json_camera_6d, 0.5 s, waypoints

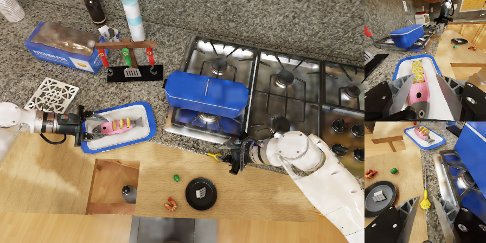R 138 114 805, -58 12 81, 34 -87 37, 33. L -287 25 832, 85 13 51, 6 94 -33, 49. Camera 849, 0 -40 -92
{"right": {"position": [0.138, 0.114, 0.805], "rotation": [-0.741, -0.487, -0.462, 0.337, -0.865, 0.371], "gripper": 0.033}, "left": {"position": [-0.287, 0.025, 0.832], "rotation": [0.521, -0.306, -0.797, 0.056, 0.944, -0.326], "gripper": 0.049}}

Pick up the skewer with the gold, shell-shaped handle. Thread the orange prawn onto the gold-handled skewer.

{"right": {"position": [0.138, 0.116, 0.811], "rotation": [-0.740, -0.492, -0.460, 0.341, -0.863, 0.374], "gripper": 0.032}, "left": {"position": [-0.245, 0.060, 0.814], "rotation": [0.502, -0.012, -0.865, -0.297, 0.937, -0.186], "gripper": 0.050}}
